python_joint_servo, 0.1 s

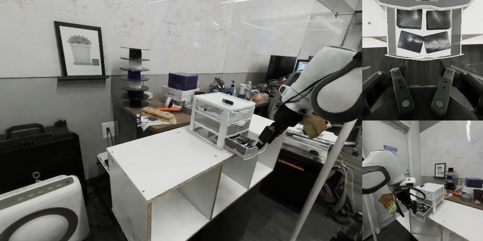R joints -12 8 3 -151 -3 179 -7, 507 -68 66, 34 -3 -94, 0 -100 3, 62. Camera 272 529 359, 71 -60 -38, -62 -78 8
arm.servo_j([-0.202, 0.136, 0.050, -2.642, -0.054, 3.131, -0.116])
arm.gripper.move(0.062)

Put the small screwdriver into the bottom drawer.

arm.servo_j([-0.226, -0.002, 0.102, -2.572, 0.025, 2.856, -0.203])
